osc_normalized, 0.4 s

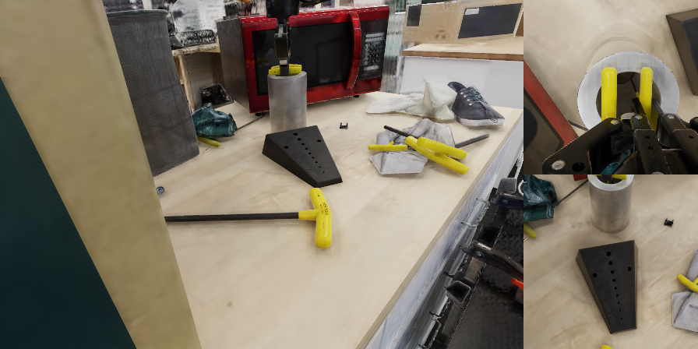R 691 25 168, -1 0 -100, -58 82 0, 10. Camera 207 577 293, 64 -59 -50, -71 -70 -8

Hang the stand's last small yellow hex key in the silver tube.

[-0.003, 0.000, -0.001, 0.000, 0.000, 0.000, 1.00]
